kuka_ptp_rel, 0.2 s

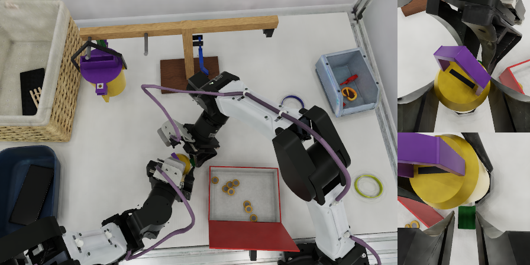R joints 34 131 98 -66 -48 -81, 266 0 41, -51 54 -67, 85 46 -27, 24. L joints -63 96 18 60 -35 -11, 242 39 70, 87 -42 -27, -44 -90 1, 58. Camera 68 -4 811, 33 -1 -94, -7 -100 -1

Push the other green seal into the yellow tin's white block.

R: PTP_REL {A1 -1.24, A2 0.15, A3 1.48, A4 -2.67, A5 0.20, A6 -1.83}
R: GRIP(37.7)
L: GRIP(16.3)
